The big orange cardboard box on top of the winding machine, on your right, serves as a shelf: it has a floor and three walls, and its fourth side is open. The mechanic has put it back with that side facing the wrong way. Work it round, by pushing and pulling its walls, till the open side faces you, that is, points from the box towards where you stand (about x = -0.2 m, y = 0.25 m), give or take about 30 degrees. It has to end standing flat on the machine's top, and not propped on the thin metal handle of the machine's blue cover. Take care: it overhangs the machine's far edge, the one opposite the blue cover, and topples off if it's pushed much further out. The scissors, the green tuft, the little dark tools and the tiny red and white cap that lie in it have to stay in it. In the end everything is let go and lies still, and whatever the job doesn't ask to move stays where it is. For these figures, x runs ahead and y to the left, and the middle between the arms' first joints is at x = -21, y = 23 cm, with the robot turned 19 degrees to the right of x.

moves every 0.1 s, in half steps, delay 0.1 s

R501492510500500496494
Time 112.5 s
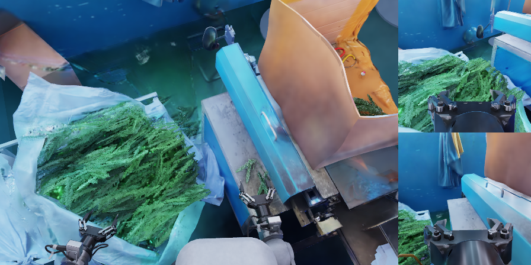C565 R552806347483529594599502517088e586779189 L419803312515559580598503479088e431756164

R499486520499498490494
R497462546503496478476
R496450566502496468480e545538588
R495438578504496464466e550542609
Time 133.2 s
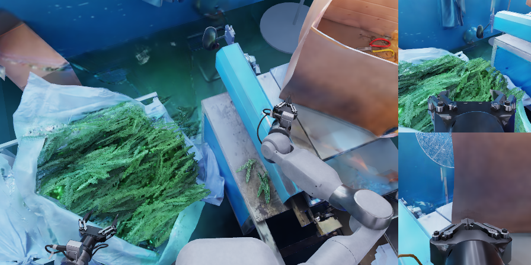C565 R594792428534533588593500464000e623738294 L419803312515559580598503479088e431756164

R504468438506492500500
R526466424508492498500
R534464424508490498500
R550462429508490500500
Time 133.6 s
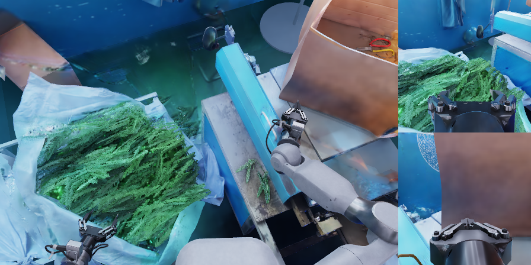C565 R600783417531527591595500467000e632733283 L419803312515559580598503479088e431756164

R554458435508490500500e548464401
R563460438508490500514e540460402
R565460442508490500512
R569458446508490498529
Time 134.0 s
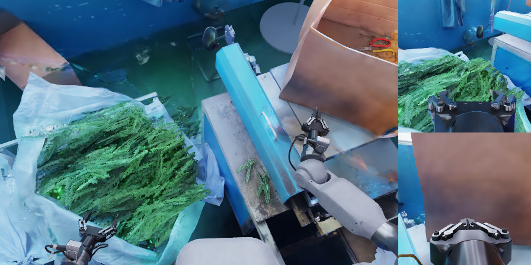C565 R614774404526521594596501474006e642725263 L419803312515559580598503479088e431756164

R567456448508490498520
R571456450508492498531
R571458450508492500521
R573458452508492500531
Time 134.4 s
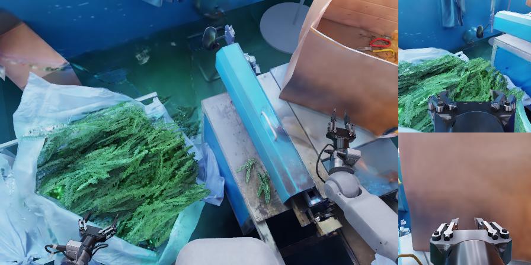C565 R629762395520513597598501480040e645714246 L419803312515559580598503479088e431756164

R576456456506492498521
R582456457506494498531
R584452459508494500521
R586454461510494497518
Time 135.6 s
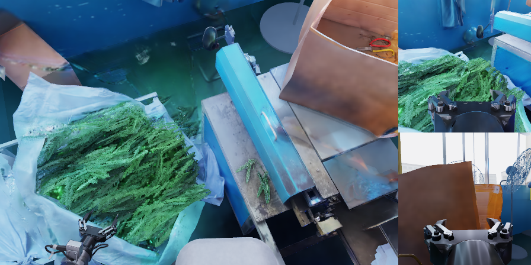C565 R677739375504495600600499496088e643700226 L419803312515559580598503479088e431756164

R502506500
R496506500
R496506500
R496506500
R496506500
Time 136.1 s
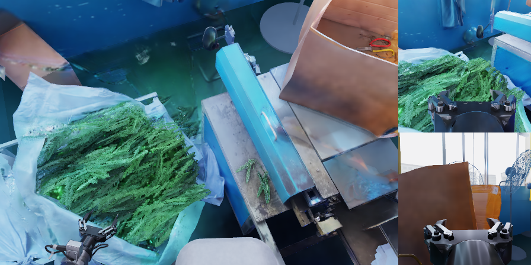C565 R678739375505494600600499495088e643700226 L419803312515559580598503479088e431756164

R496504500
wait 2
R497502510500498502500
R497502520500496502500
R498500540500492500500
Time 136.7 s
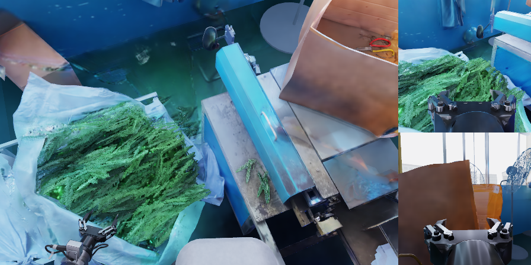C565 R677740376503495600600500497088e644702228 L419803312515559580598503479088e431756164

R501494556502488498500
R497494560502484498500
R497492556500484500500
R492488539500486500500
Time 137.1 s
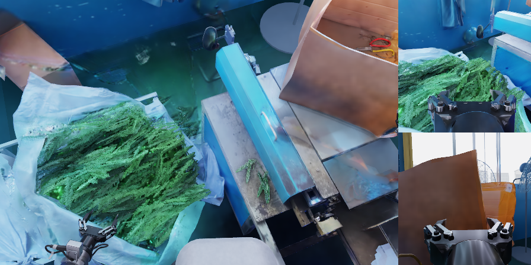C565 R674741387492495600600500508088e645708237 L419803312515559580598503479088e431756164

R483488525502484498500
R474494505502488498500
R474496494502492500500
R459498478500492500491
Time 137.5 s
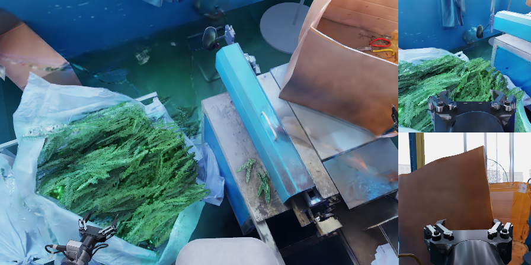C565 R669739391482494598598500518088e645711241 L419803312515559580598503479088e431756164

R444502471498490500491
R436504466498488500483
R432504466500490500487
R432506468500494500486
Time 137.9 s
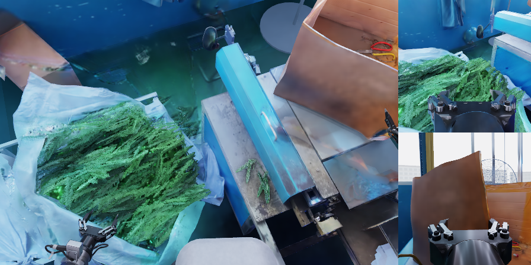C565 R660738385476494597597500524074e645707236 L419803312515559580598503479088e431756164

R434506472498498500492
R453506481498498500495
R459506484498498500493
R465506486498500500494
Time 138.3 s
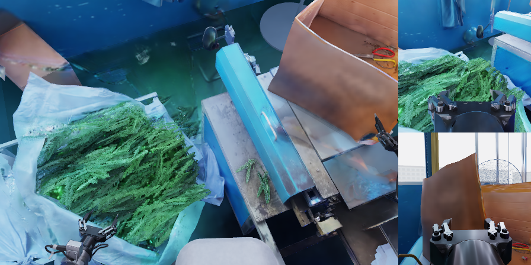C565 R650738380476494597597500524064e644703230 L419803312515559580598503479088e431756164

R465504486498498500495
R469506488
R477504489
R481506491
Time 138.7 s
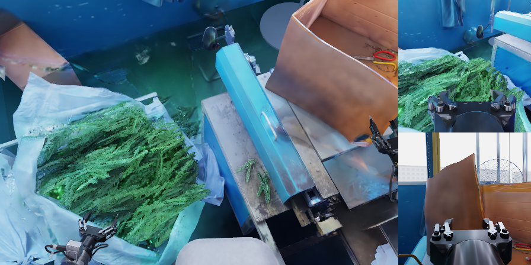C565 R645738378476494597597500524059e643701228 L419803312515559580598503479088e431756164

R482506493
R482506493
R482506493500500500500
R486504495
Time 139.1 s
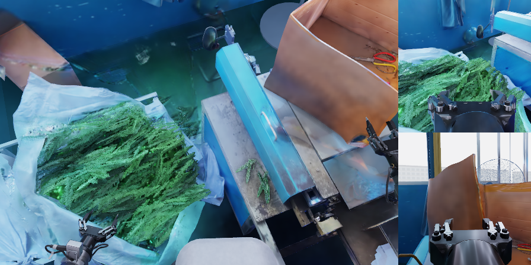C565 R642738377476494597597500524059e643701226 L419803312515559580598503479088e431756164

R490506495
R494506496
R496504498
R496504498
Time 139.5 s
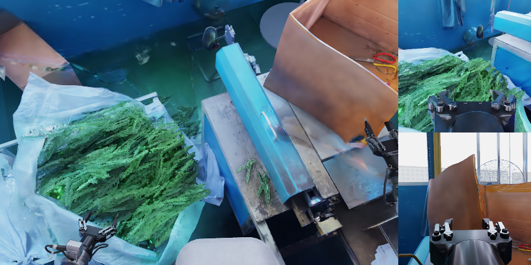C565 R641738376476494597597500524059e643700226 L419803312515559580598503479088e431756164

R496504498
R496504498
R498504500
hold
R507502512498500500492
R513502523498500500492
R514496531502500500484
R512490531502502500488
R515488523502504500475
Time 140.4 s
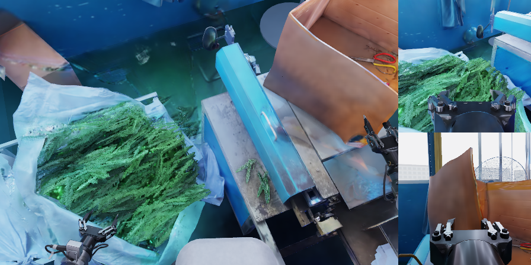C565 R641740380474495596597500526049e644702229 L419803312515559580598503479088e431756164

R519488515502504500476
R512490505502504500474
R502492502
R478492499
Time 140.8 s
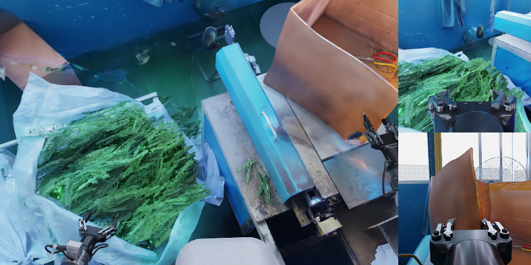C565 R640740382474495597597500526048e644703230 L419803312515559580598503479088e431756164

R460492496
R442490495
R434490498502500500465
R450490499502500500466
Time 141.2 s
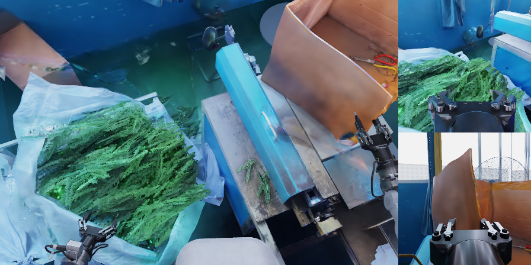C565 R632740382476495597597500524044e644702229 L419803312515559580598503479088e431756164

R450490503502500502466
R446492505502502502469
R456492505502500502469
R450492509502502502468
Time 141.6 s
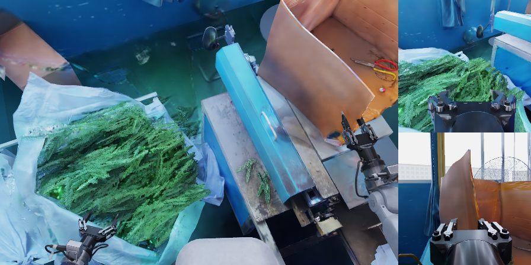C565 R620739382476495597597500524037e644702229 L419803312515559580598503479088e431756164

R447494513500506500471
R457494511500504500471
R455494513502506502467
R449494521502514502469
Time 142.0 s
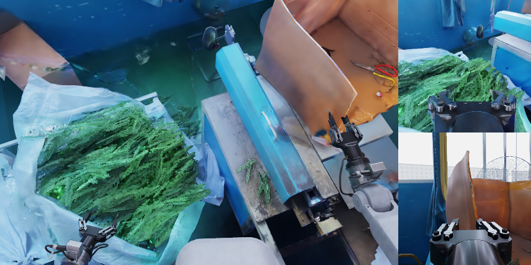C565 R609739384479495598598499521032e644704232 L419803312515559580598503479088e431756164

R459494516500510502469
R461494516500510502469
R465494522500516500471
R463494522500516502471
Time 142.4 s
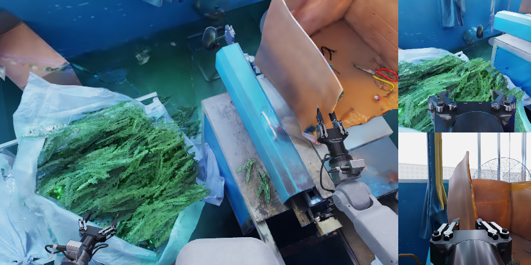C565 R601739388486495599599499514030e645707236 L419803312515559580598503479088e431756164

R481494511502510502471
R487494511502508502490
R487496515500510500490
R487496515500510502490
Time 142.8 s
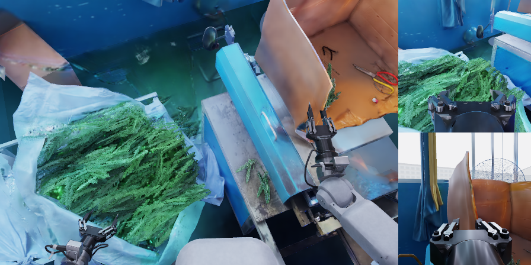C565 R595739390493495600600499507030e645712243 L419803312515559580598503479088e431756164

R493494512500510502490
R497494510500508500490
R499496510502506500490
R499496510502508500490
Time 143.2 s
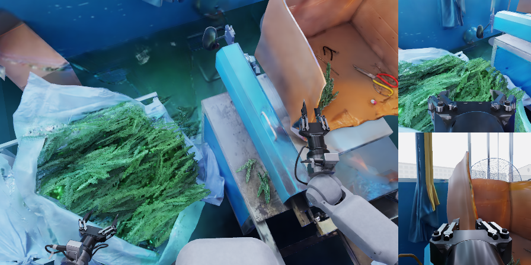C565 R591739392497495600600499503030e645715248 L419803312515559580598503479088e431756164

R499496510500508502490
R501496510500508502490
R506496508
R510496503
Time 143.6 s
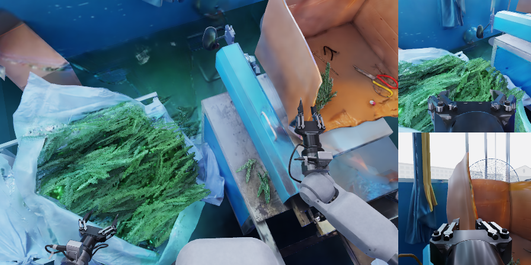C565 R589739394500495600600500500030e645717251 L419803312515559580598503479088e431756164

R512496503
R512496503
R512496503
R512496503
R512496501
R510496501
R510498501
R508500502
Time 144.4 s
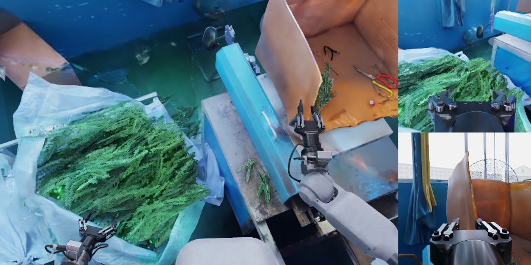C565 R589739394501494600600500499031e645718252 L419803312515559580598503479088e431756164

R508500502
R506500502
R506502500
R506502500
R504500500
R504500500
hold
R498502506500502500490
R493502510500506500490
R479502525500512500490
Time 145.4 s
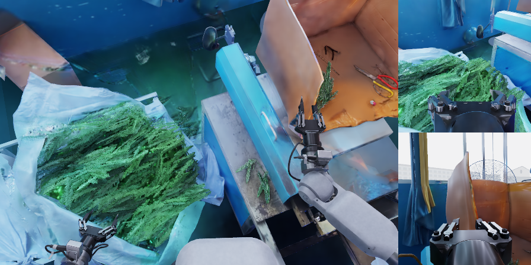C565 R590738395504494600600500496031e644720256 L419803312515559580598503479088e431756164

R466500536500516500490
R455498549500518500490
R451496555500520500490
R453496561500522500490
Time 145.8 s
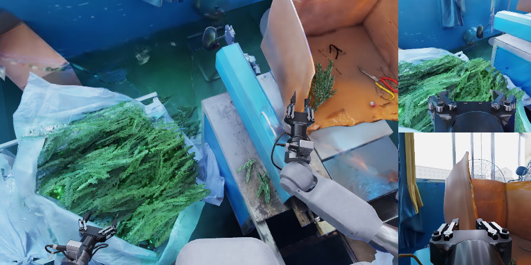C565 R585739403517495598599500483032e639728269 L419803312515559580598503479088e431756164

R458496565502522500490
R464496566502522500490e425560596
R468496568500522500490e419558587
R468498566500522500490
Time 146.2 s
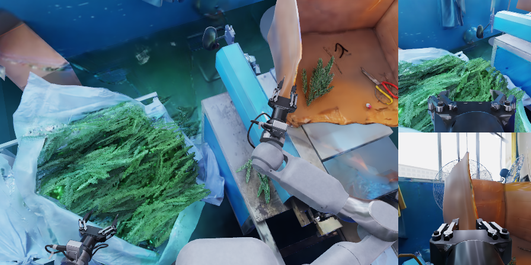C565 R578739416534495594594500466032e625739290 L419803312515559580598503479088e431756164

R470498566500522500490
R470496566502522500490
R470496566502522498490e392536564
R472496568500522498490e383536559
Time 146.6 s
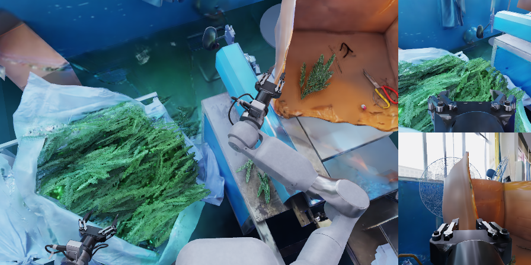C565 R572739429549495587587500451033e606745306 L419803312515559580598503479088e431756164

R474500568500524502490
R479500561500522500490
R487498553500518500490
R492498543500516500490e415502525
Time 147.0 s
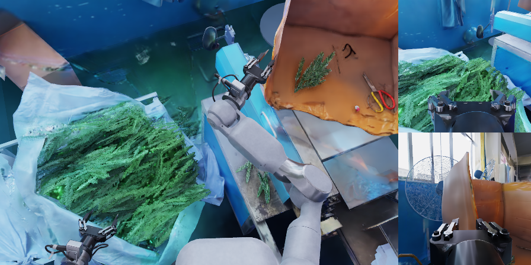C565 R566739441562495579579500438033e584748317 L419803312515559580598503479088e431756164

R495498524500508500490e444510509
R491500521500506500490
R489500523500506500490
R489500523500506500490
